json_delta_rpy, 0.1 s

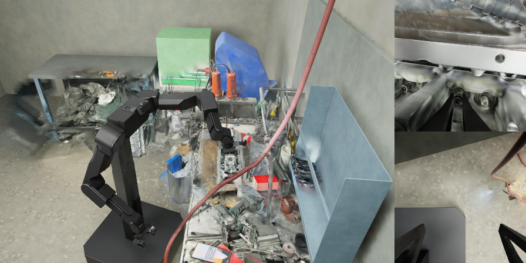R 313 -271 -328, 44 0 -90, 0 -100 0, 99. L 665 151 113, 13 23 -96, 39 -91 -16, 11. Base. Camera 983 -1187 1214, -30 77 -56, 93 37 0

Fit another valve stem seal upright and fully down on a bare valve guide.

{"left": {"position": {"x": -1.4, "y": -0.8, "z": 3.1}, "grip": 0.06}}
